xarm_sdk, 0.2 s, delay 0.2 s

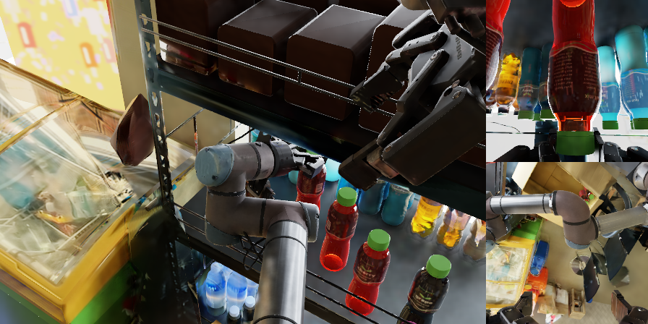R 255 -17 739, 49 34 -80, -61 79 -4, 88. L 679 -449 251, 1 -94 -35, 100 0 3, 41. Camera 65 233 965, 61 -47 -63, -61 -79 0
right.set_servo_cartesian([255.3, -17.1, 739.0, -177.4, 36.6, -141.0])
right.set_gripper_position(850)
left.set_servo_cartesian([679.2, -448.9, 251.1, 175.1, 69.2, 85.2])
left.set_gripper_position(399)

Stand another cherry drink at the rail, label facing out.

right.set_servo_cartesian([255.3, -17.1, 739.1, -177.4, 36.6, -141.0])
left.set_servo_cartesian([677.8, -443.6, 250.6, 174.9, 69.3, 88.9])
left.set_gripper_position(268)
